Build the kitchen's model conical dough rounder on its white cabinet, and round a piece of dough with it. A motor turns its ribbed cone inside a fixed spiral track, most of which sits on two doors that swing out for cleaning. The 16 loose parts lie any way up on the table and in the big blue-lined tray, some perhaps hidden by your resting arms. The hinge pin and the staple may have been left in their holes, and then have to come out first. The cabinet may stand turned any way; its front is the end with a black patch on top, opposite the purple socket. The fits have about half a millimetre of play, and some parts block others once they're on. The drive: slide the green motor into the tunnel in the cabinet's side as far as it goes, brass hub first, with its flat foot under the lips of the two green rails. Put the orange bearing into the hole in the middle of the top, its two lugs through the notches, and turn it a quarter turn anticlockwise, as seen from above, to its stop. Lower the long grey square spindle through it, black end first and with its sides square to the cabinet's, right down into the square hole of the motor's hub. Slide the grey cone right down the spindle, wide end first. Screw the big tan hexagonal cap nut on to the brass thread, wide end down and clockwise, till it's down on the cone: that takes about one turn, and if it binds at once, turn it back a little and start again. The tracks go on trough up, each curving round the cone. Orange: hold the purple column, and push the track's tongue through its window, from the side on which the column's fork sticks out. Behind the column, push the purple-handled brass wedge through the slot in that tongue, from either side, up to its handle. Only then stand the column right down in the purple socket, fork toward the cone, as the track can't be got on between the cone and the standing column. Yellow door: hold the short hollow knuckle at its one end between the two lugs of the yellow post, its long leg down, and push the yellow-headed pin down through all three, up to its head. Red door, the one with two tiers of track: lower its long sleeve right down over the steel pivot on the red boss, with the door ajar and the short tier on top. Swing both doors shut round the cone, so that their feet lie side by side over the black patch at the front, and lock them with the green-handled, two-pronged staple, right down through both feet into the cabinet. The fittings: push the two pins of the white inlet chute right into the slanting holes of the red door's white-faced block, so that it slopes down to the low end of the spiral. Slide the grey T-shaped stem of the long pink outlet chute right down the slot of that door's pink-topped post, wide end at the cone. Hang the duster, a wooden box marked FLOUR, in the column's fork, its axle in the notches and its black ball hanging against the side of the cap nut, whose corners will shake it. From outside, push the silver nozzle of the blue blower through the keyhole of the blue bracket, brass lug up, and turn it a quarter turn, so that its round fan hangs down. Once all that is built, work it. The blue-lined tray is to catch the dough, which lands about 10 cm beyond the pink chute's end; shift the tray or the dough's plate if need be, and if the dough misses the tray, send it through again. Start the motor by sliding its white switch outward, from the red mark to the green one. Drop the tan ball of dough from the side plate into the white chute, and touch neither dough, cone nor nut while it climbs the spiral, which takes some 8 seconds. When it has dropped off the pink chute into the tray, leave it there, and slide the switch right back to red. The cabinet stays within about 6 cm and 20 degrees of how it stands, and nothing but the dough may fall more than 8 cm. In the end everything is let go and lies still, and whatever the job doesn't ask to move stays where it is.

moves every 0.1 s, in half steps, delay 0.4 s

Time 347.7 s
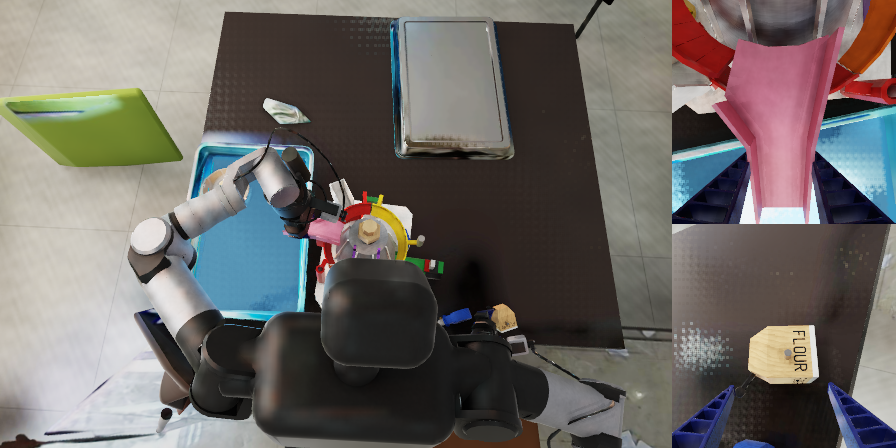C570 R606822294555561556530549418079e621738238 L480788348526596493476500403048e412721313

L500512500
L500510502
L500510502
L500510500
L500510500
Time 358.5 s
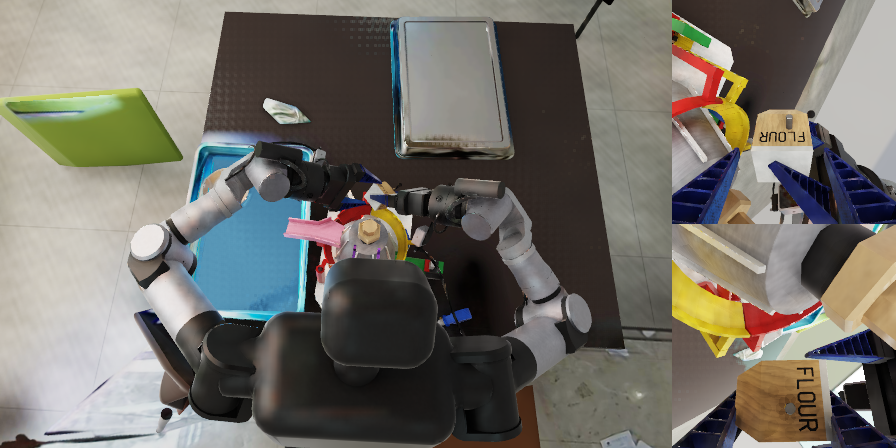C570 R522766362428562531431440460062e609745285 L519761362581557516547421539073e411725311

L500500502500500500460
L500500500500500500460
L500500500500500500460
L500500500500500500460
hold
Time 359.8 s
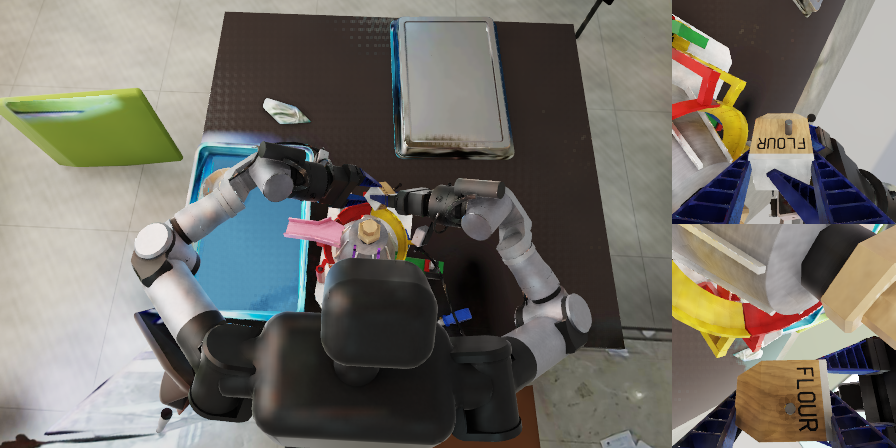C570 R522766362428562531431440460063e609745285 L521762363581556516547421539048e412726312

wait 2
R510492497
R517484492
R529478487
R537472484
R542470478502496496500 L512486495492496505490
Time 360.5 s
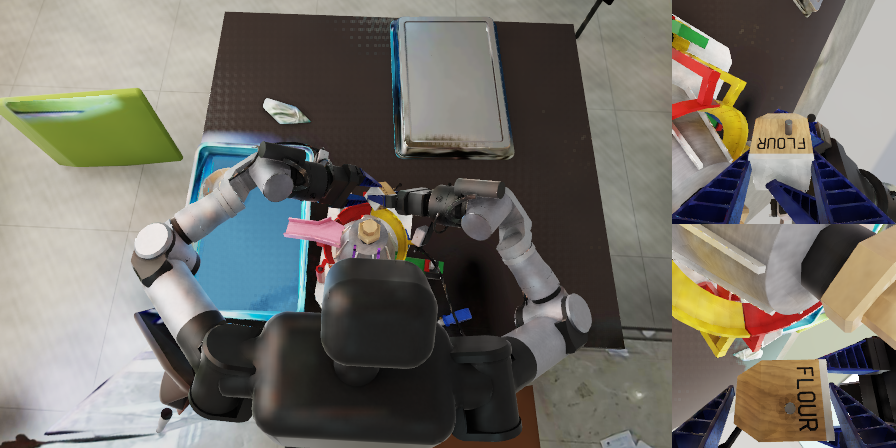C570 R522766362428562531431440460080e610745285 L521762363581556516547421539048e412726312

R545470471501494492500 L525470491485490510490
R542480461503486486500 L528450479483486512490
R539488454504478478500 L521444468478482516490
R533492452502476476500 L506444461478482518490
R528492455504474476500 L496446458478482518490
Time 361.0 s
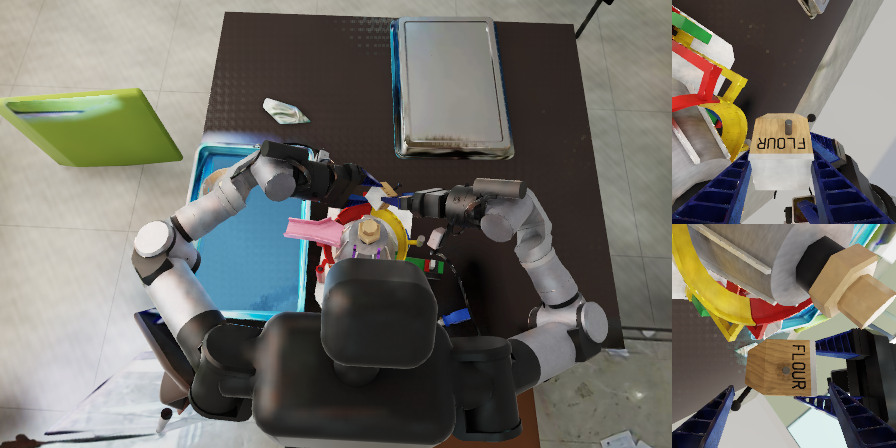C570 R530759358429563530430441459080e615740281 L522761363579559516548424545048e413723313

R524496455503474474500 L487454451478480520490
R522498456503474474500 L487456447478480520490
R518504460502476478500 L482462444478480520490
R514506464502478480500 L480466446478480518490
R509506471502482484500 L480472446478480518490e518466502
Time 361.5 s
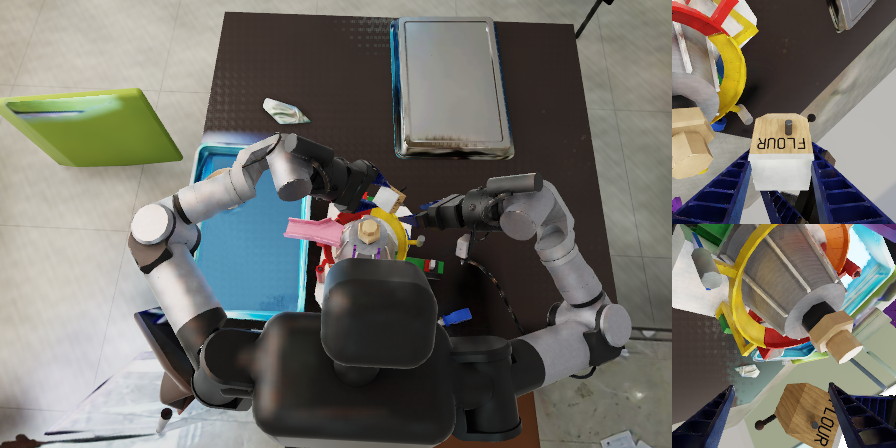C570 R540756345438577518430457443080e620730281 L524748353566574514547446570048e418707318

R506506477501488488500 L479476448478478520490e522468504
R506508481501490490500 L483482448478478520490
R506510481501488490500 L483488453478478520490
R506512481501490490500 L482502460478480518490
R504510483501492490500 L483508470482480516490
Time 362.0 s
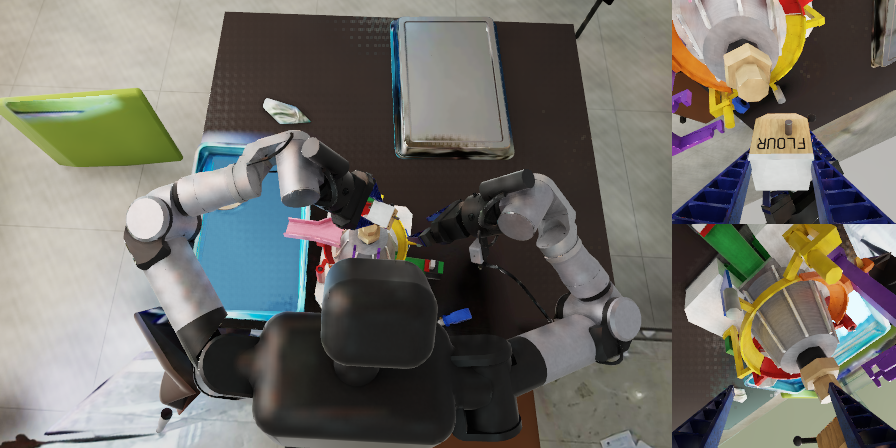C570 R544757336451587509435471430080e621724283 L518739339548587507538472588048e421695318

R503506490499494494500 L488508481489488511490
R502502496 L493508487491492507490
Re506484495 L493512487489490507490
Re506482495 L495506492494496505490
L495506492496498504490
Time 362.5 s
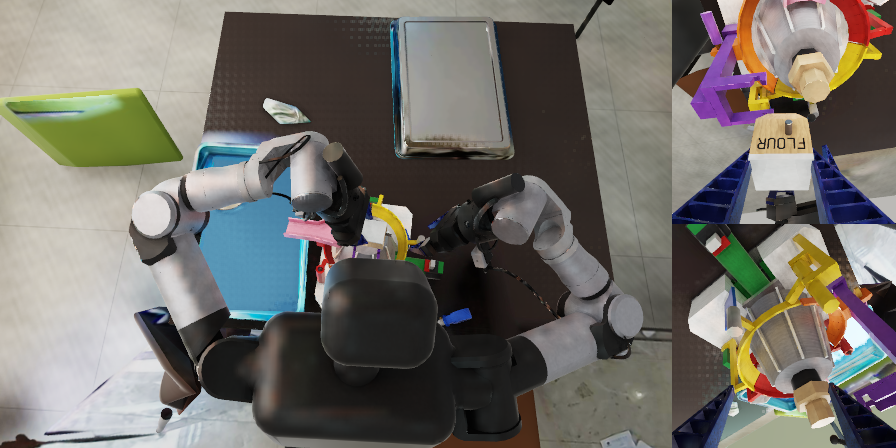C570 R545759332457590506439476424080e621722284 L514739328533594498523494597048e426689318

L495508490494494505490
L497510490494494505490
L497506494
L497506492498500502490
L497508490496498502490
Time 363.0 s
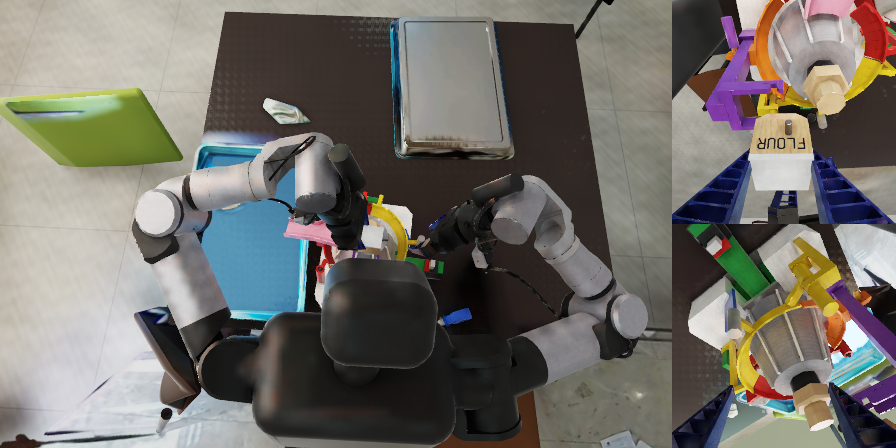C570 R545760332458591505439476424080e622720283 L512741325528596493517502599048e428688319

L497508490494496503490
L497508492496496502490
L498506496
L498504498
hold
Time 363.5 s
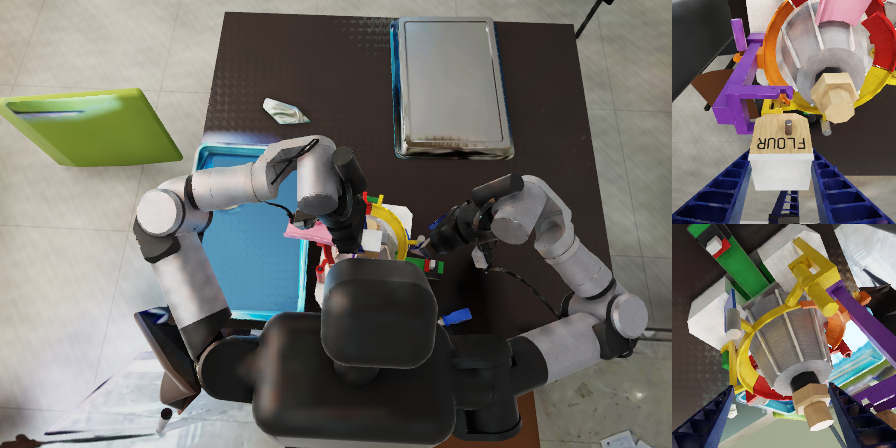C570 R545760332458591505440476424080e621720283 L512742324526596491514506599048e428689319

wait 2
L500504500
L498506498500502502490
L496508498
L496510496
L498508498
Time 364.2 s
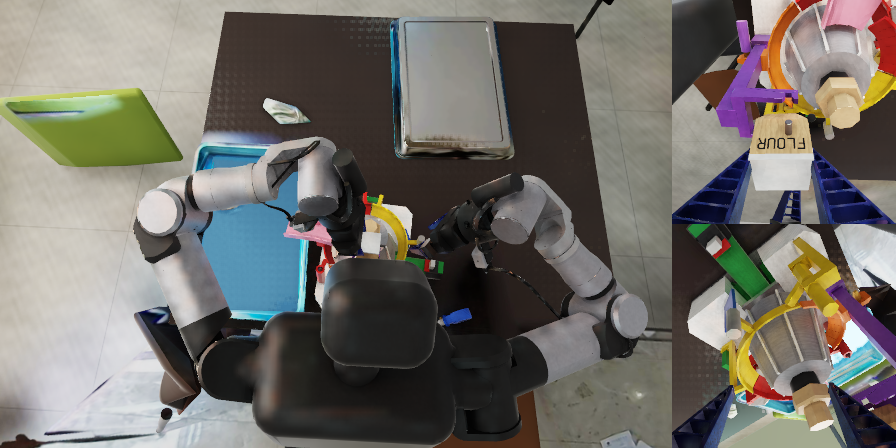C570 R545760332458591505440476424080e621720283 L511743323525596490512507599048e428689319

L500508500
L500510500
L500512500
L500510500
L500508500
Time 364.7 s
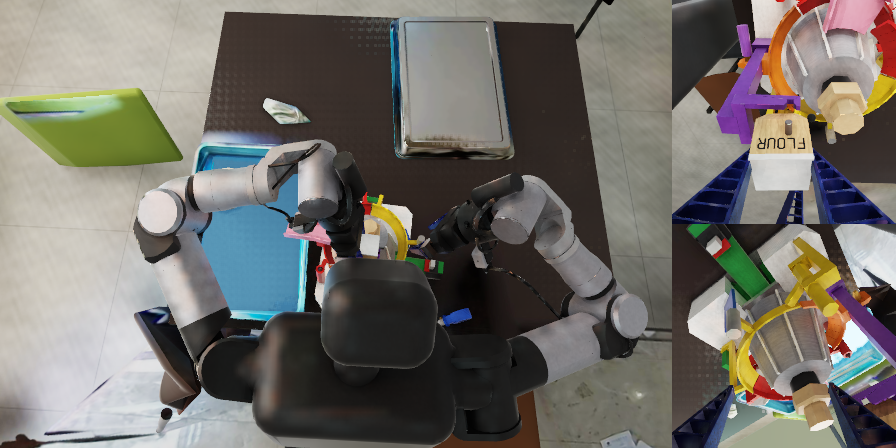C570 R545760332458591505440476424080e621720283 L511745322524596490513507599048e428689319

L500508500
L500510500
L500510498
L500510498
L500512500
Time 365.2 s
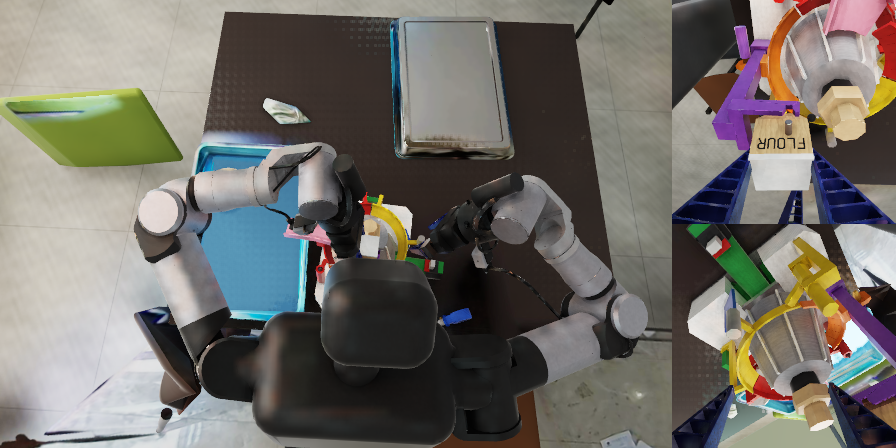C570 R545760332458591505440476424080e621720283 L510748323524596490513507599048e427691319

L500512500
L500510500
L500510500
L500510498
L502510498
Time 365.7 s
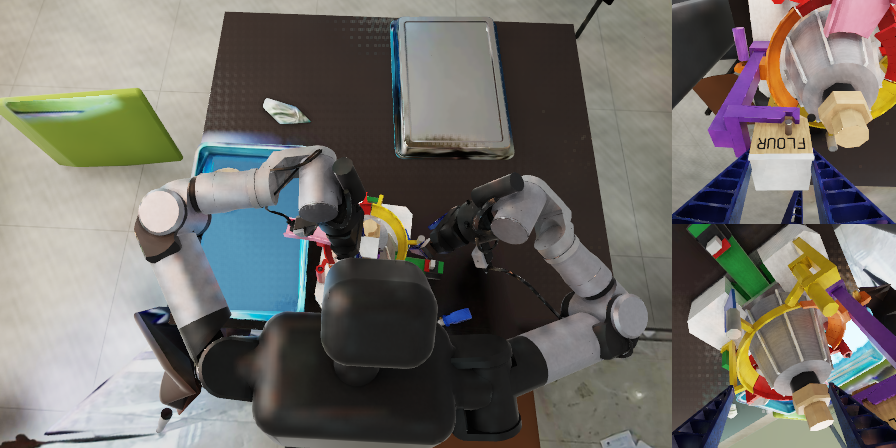C570 R545760332458591505440476424080e621720283 L510750322525596490513507599048e427692320

L502510500
L500510500
L500508500
L500508498
L500510498
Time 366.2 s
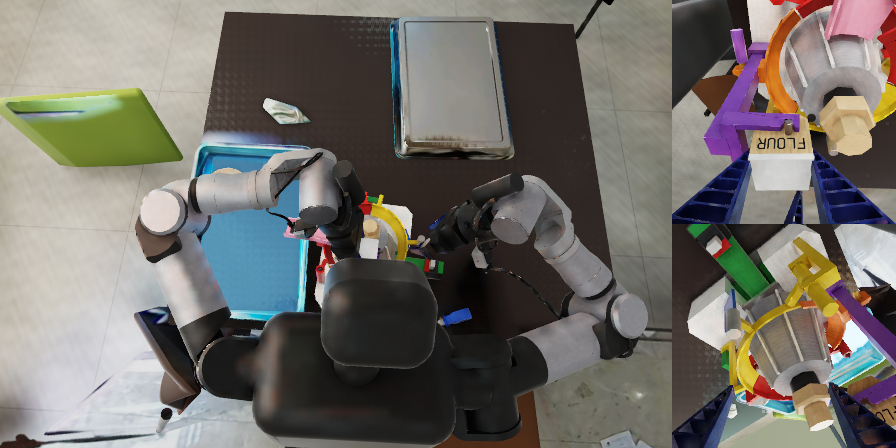C570 R545760332458591505440476424080e621720283 L510752322524596490513507599048e427693320

L500506500
hold
hold
hold
hold
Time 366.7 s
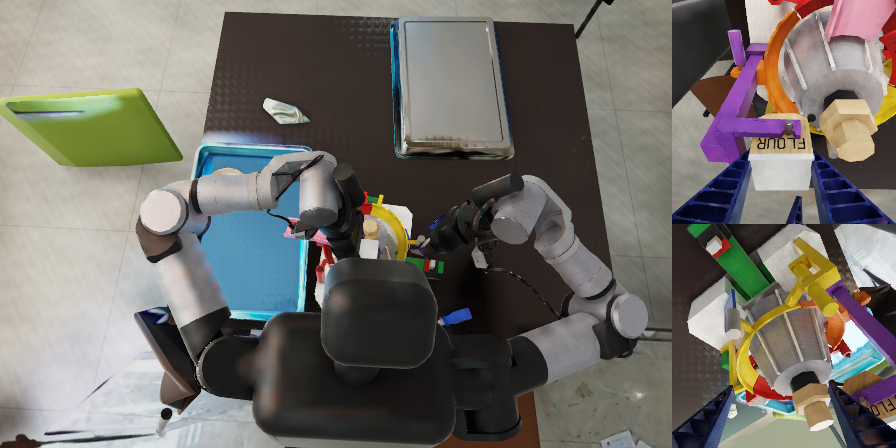C570 R545760332458591505440476424080e621720283 L511754323525596490513506599048e427694320

hold
L500500500
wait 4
L500500498500500500520
L500500498500500500520
L500500500500500500516
hold
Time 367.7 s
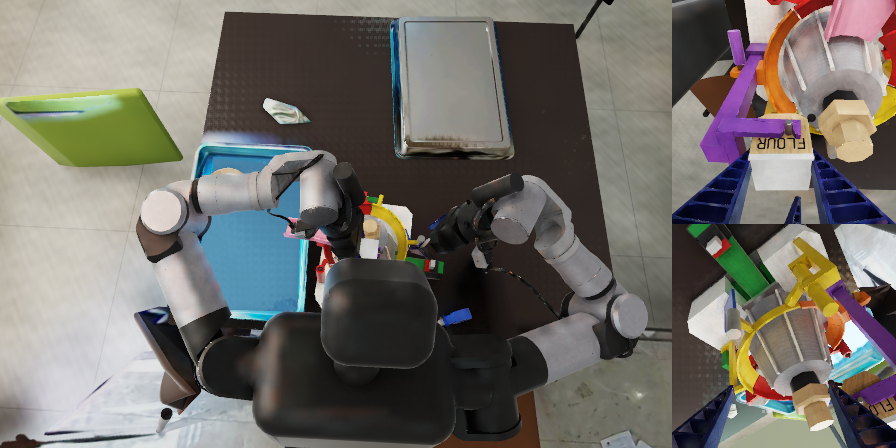C570 R545760332458591505440476424080e621720283 L511755323525596490513507599048e427694320

hold
hold
hold
R513512493504492496473 L500496502
R526524483507486491473 L500496502
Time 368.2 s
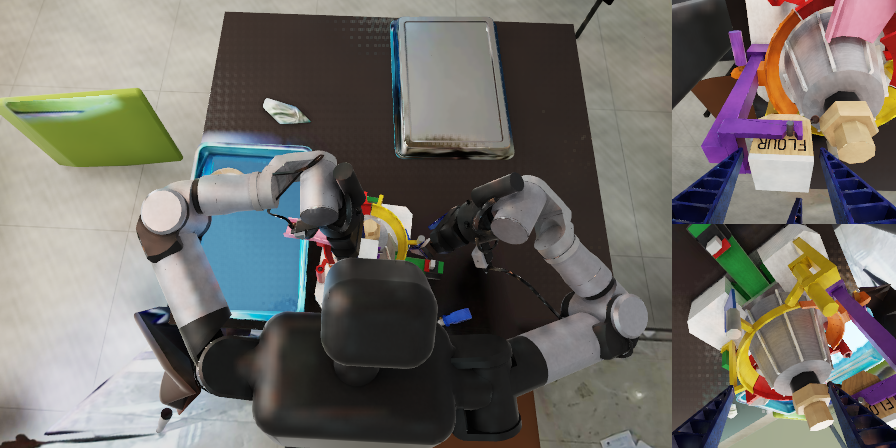C570 R545760332458591505440476424080e622720283 L510755323524596490513507599066e427694320

R536536476507482487485 L500494500
R539542472507478487500 L498490500
R539546472507478487500 L498490502
R539546472507478485500 L498490504
R537546470505478485500 L498488502
R535548472505478487500 L498488502
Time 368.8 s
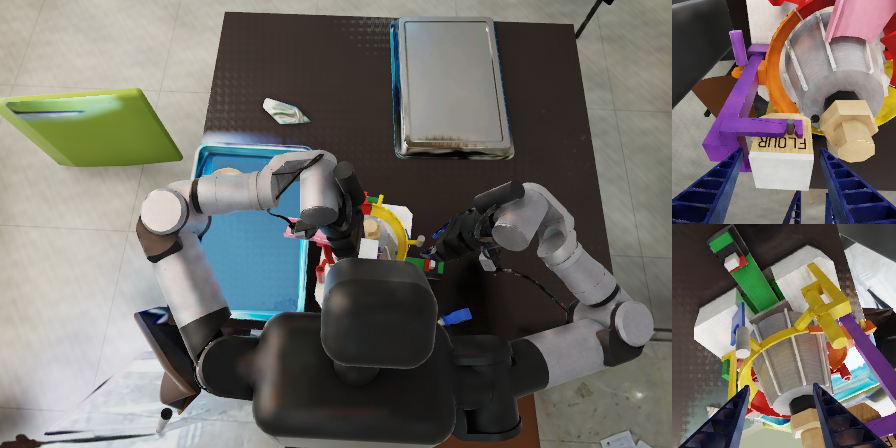C570 R551765328464593505448484416054e623720279 L510754323524596490513507599066e427694320

R535550472505478487500 L498490502
R535550470505478487500 L498490504
R533550470503476488500 L498488504
R533550470503476488500 L498488502
R533550470503478488500 L496488502
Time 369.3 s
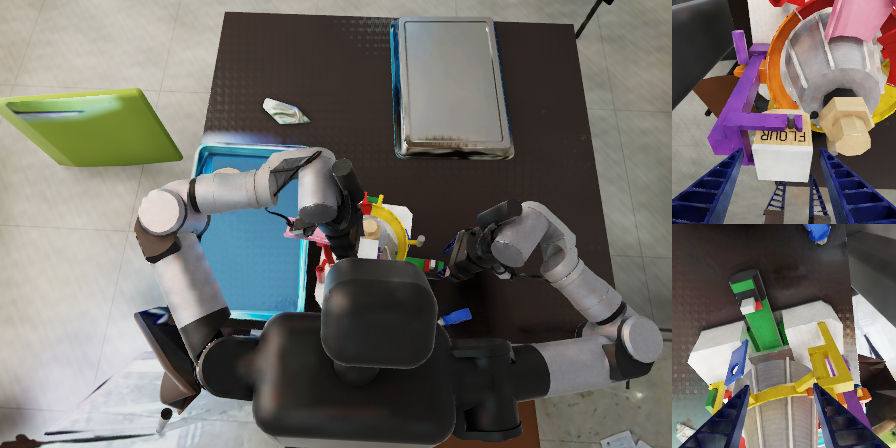C570 R561778321475597504466496406054e626720270 L510752323524596490513507599066e426693320

R533552468501478488500 L496490502
R531552469499478488500 L498490504
R531552469499478488500 L498488502
R531552471501478488500 L498488502
R531554471499478488500 L498490502
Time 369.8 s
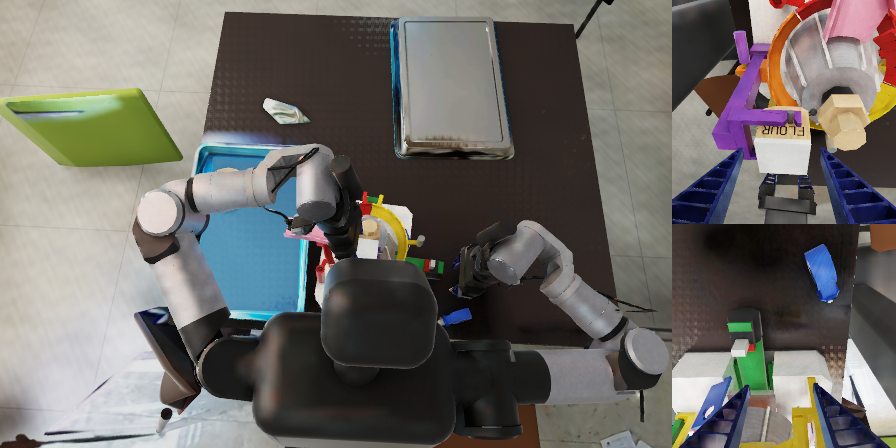C570 R570791315486599504488503401054e628721263 L509750323524596490513507599066e426692319

R529554471497478488500 L498490502
R527550473499482490500 L498490504
R516532480499490494500 L498492504
R514526482497490494500 L498492502
R515530486497488494500 L498492502
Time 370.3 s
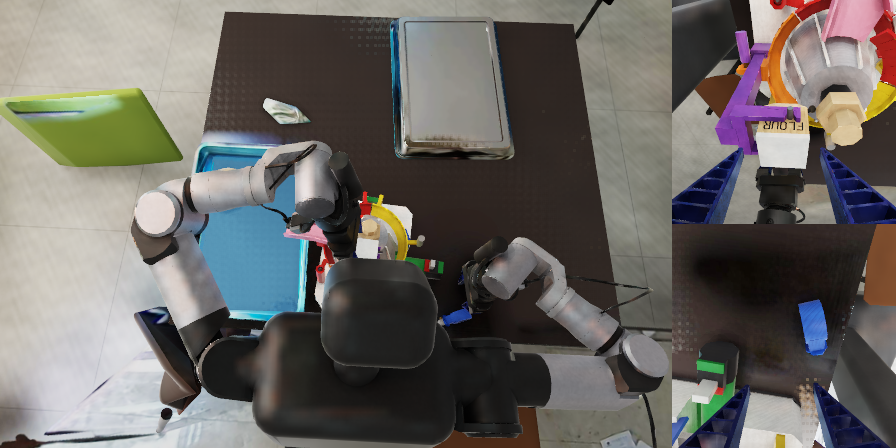C570 R579804308497600503510504401054e628722259 L509747323524596490513507599066e426691319

R513526487498492496500 L500492502
R509520489500494498500 L498490502
R509518489500494498500 L498490502
R509516489498496496500 L498490502
R507514493498496496500e495516494 L498490502
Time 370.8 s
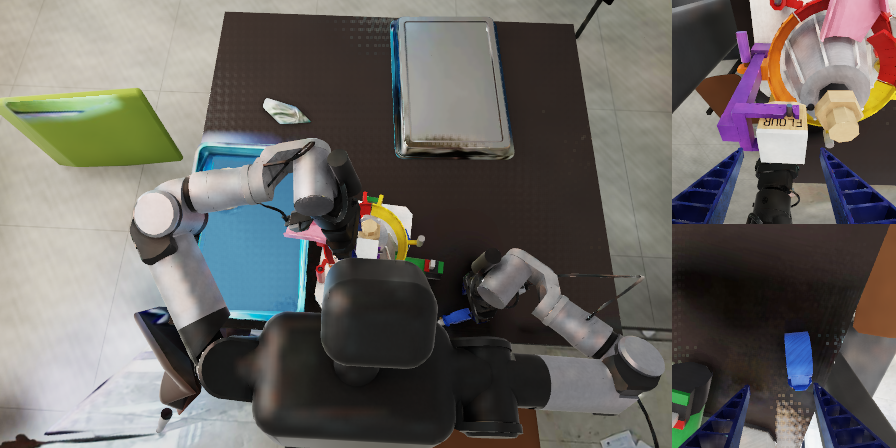C570 R584813304503600503522502403054e627724257 L508746324524596490513507599066e426690319

R504512496 L498492502
R502506498 L500496502
R502506498500498500500 L500494502
R504508496500496498500 L498494502
R505512493 L498494502
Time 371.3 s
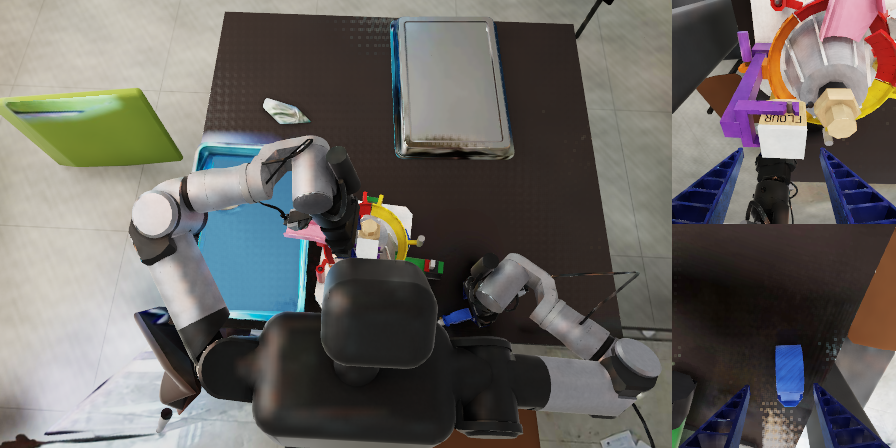C570 R586816303506600502527500404054e627726256 L508744324524596490513507599066e426689318

R503510494500498500500 L498494502
R502506496 L500494500
R502502496
hold
hold
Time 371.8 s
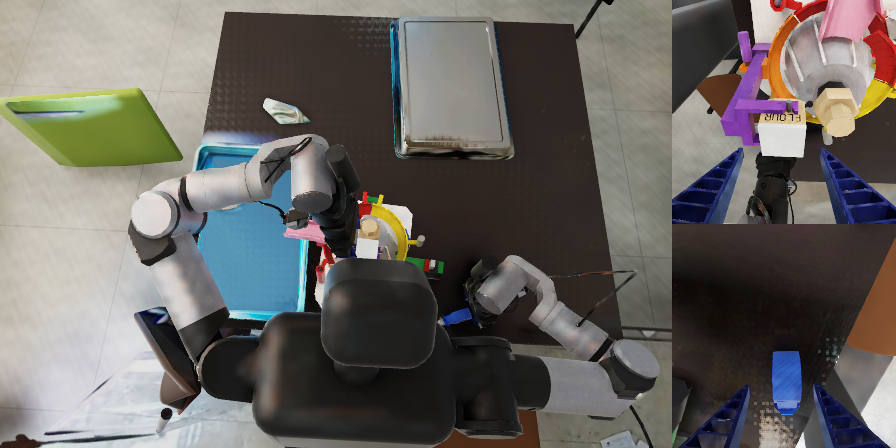C570 R587818302507600502529500404054e627727256 L508743324524596490513507599066e426689318

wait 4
R500508500500500498500
R502518500
R502526496500500498500
R504530496500500496500
R500530496
R500526498
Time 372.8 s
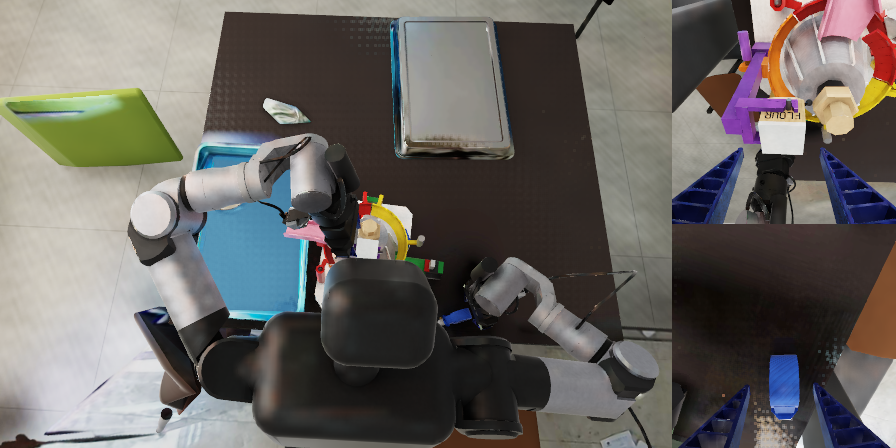C570 R588820302508600503530500405054e627728255 L508743324525596490513507599066e426689318

R502522500
R500518500
R500514500
R500512500
R500514500
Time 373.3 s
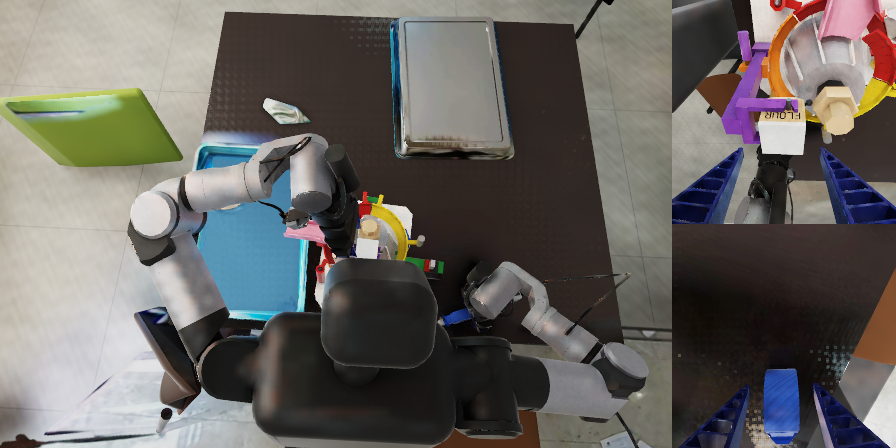C570 R589827301509600503530500405054e625733254 L508743324525596490513507599066e426689318

R498514500
R498512500
R500506500500500500460
R500502500500500500460
R498500500500500500460
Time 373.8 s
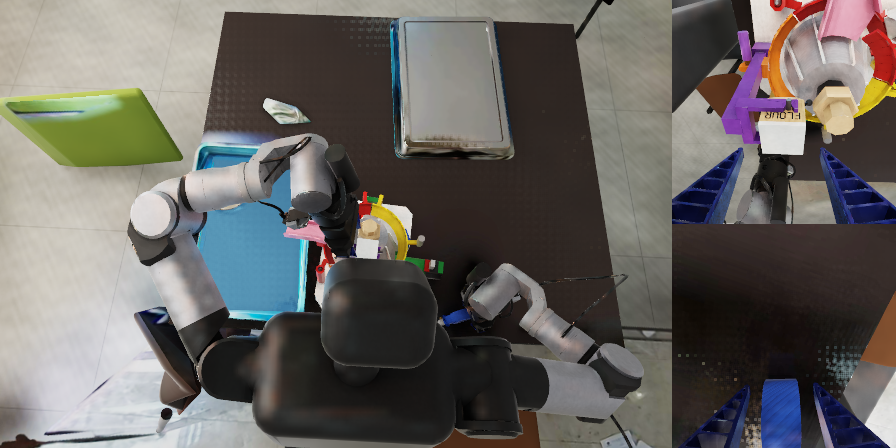C570 R589830301509600503530500405054e624735254 L508743324525596490513507599066e426689318

R498500500500500500473
R498500498500500500472
R498500498500500500472
hold
hold
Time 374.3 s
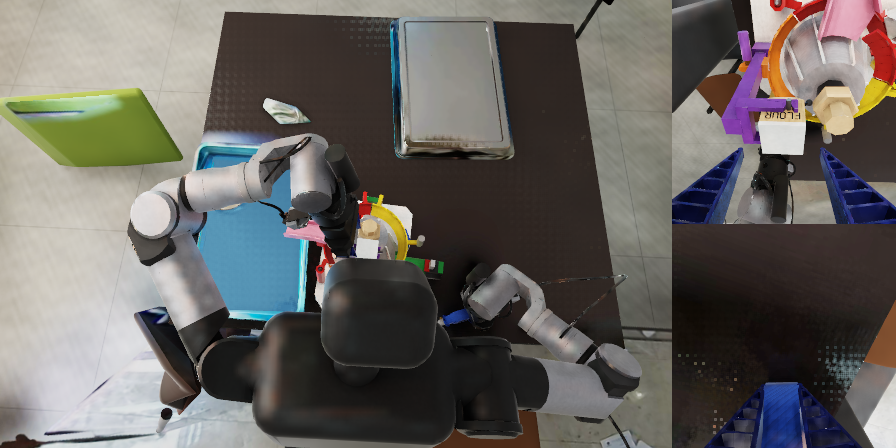C570 R589831301510600503530500405028e624736254 L508743324525596490513507599066e426689318

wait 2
R500492500 L487512511502506498482
R500482500 L474524521504514496482
R502470502 L465534530505516493490
R500462502 L461538532507518491500
R499460512505500506490 L457542533509518493500
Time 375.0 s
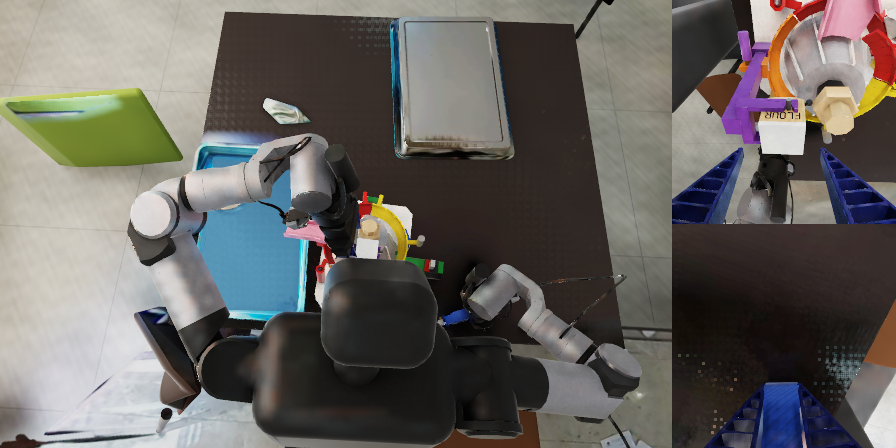C570 R589831301510600503530500405028e624735254 L507743324525596490514506599063e425689318

R498462522507498511490 L457542531509518493500
R501464532512498515490 L457542531509518493500
R498466538516498518490 L455542531511516493500
R498468538516498518490 L455542531513514493500
R498468538516500518490e504472476 L455542531514514495500
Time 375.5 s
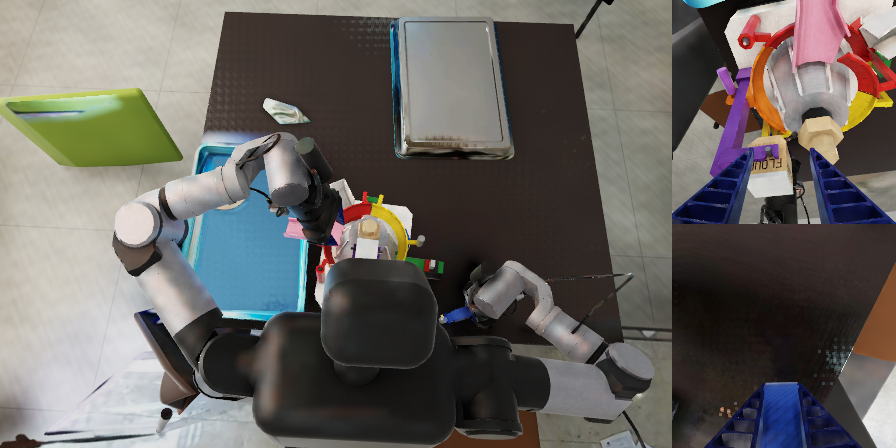C570 R589823302506600504530502405028e626729254 L497752332529595492531498595049e415696314

R496468541518500518490e501478474 L457544529516514496500
R492468541520498518490 L457544529518512496500
R492470541520498516490 L455542527518512496500
R492472539520498516490 L453542527520510498500e466522465
R490472541522498516490 L453542529520510500500e468520465
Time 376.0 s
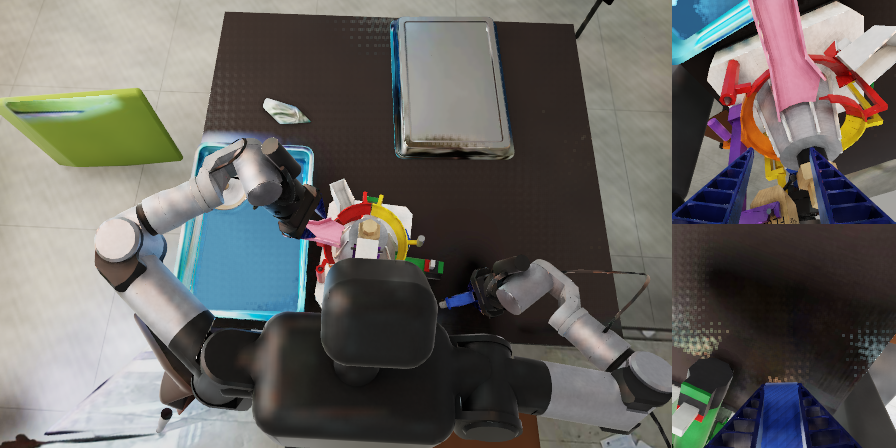C570 R586814312488598518530520407028e629719249 L485762340534594499545484588049e404701308

R490474541522498516490 L456542527520510500500
R488476541524498516490 L455542529522508502500
R488478541524498514490 L452544525522508504500
R488480539524496514490 L452544525523506506500
R488482543524496514490 L450544525523504508500
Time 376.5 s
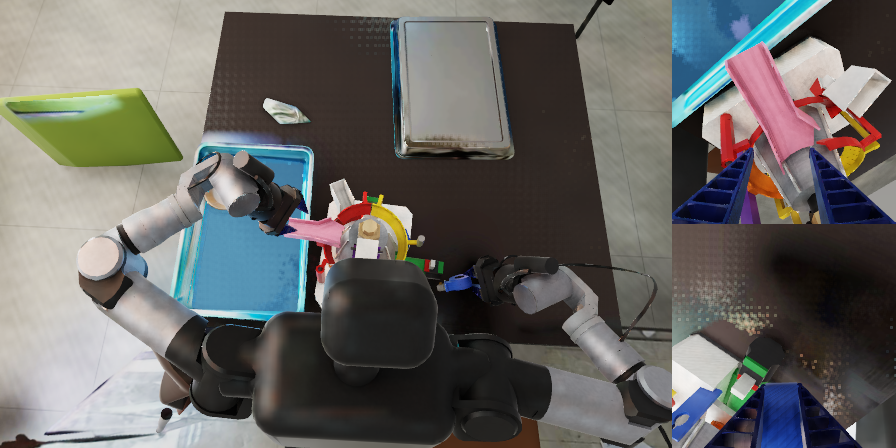C570 R583807322472590535528542414028e628717243 L473773348536592513554468578049e396705299

R488486543523496512490 L452542525523504510500
R486486544525496511490 L452542525523504510500
R486488542524496514490 L452540525521504512500
R486490542524496514490 L450540525522502516500
R486494542523494512490 L453538529522500518500
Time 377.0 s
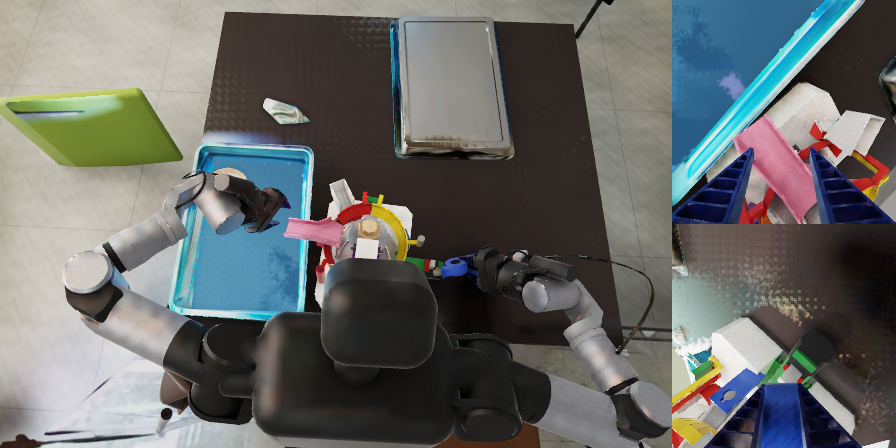C570 R579802331460577549525561425028e626723239 L462782356534589530560455566049e391706291

R486496540523494512490 L454540525518500518500
R488496539523494512490 L456540527518498518500
R488496537523494512490 L451540529516496520500e502544498
R488496539523494512490 L451542529513496525500e506548503
R488498539523492512490 L451538533513494525500
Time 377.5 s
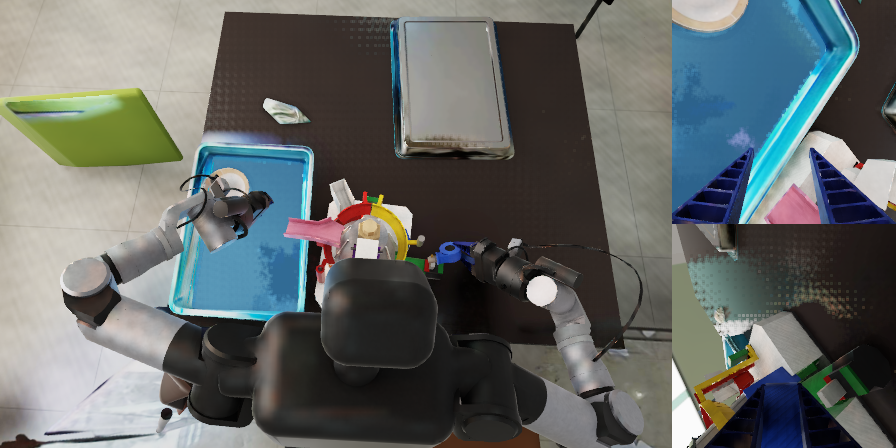C570 R574799342448558563521580444028e619740237 L448792365521584551569450553049e388709287

R488500537523492512490 L453538533511494527500
R488502537523494512490 L451540531507492527500
R488504535524492514490 L453540533503492528500
R485504534524492514490 L452536537503492530500
R487506531519494512490 L454536537501492530500
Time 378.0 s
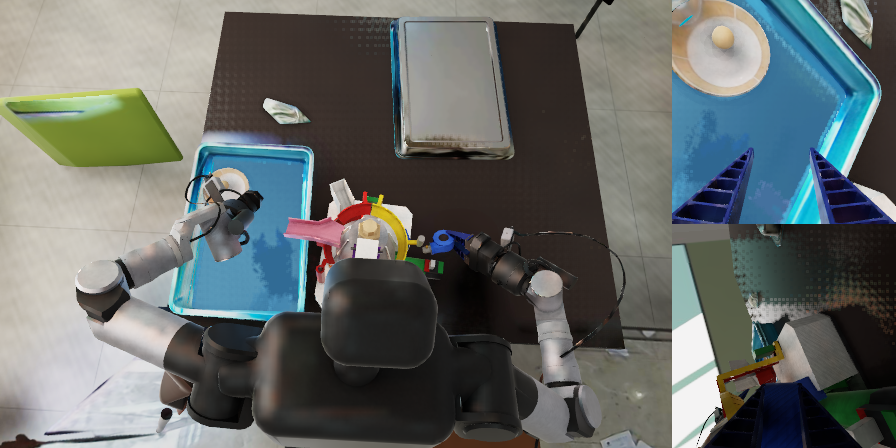C570 R570799351437537569517592465028e610755243 L435801374502578563577459549049e390718289

R489506525515494511490 L455538533497492528500
R496502517509498505490 L472522521498496516500
R497500512504498504490 L476516519497496512500
R495500511506498503490 L472520523496496517500
R495498513506498503490 L476520521496496517500e530528517
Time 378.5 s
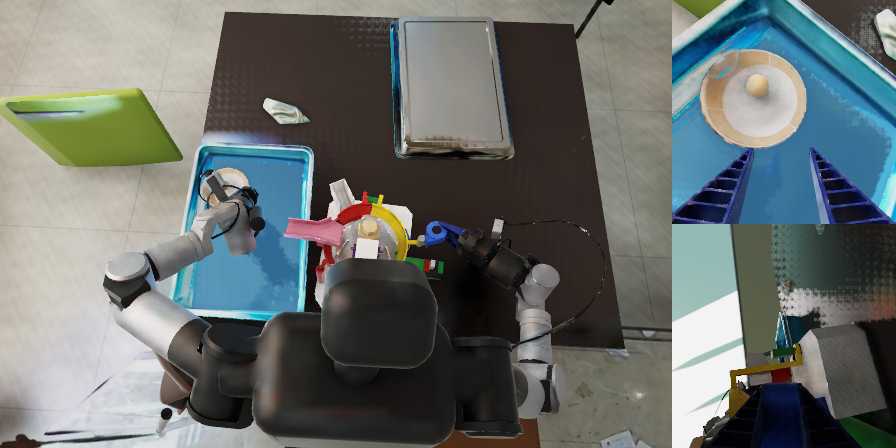C570 R565801358429516568509599486028e600764255 L423811383477573564582479554049e397729296

R495500511507498505490 L480514516495496513500e523522510
R493500513509496505490 L483514512495496509500
R495502509504498504490 L488508505
R497500510504500504490 L490508505
R495500509506498503490 L490510505498500504500
